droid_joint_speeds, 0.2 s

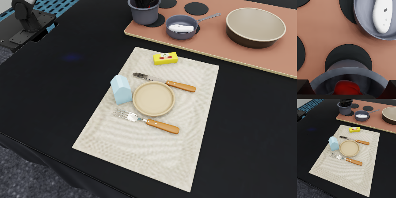R joints 28 133 120 -66 4 14, 405 217 50, 20 3 -98, 23 -97 2, 41. Camera 731 -447 468, -25 52 -82, 92 40 -2

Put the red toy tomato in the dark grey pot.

[0.01, 0.03, 0.08, -0.06, 0.02, 0.01, 1.00]
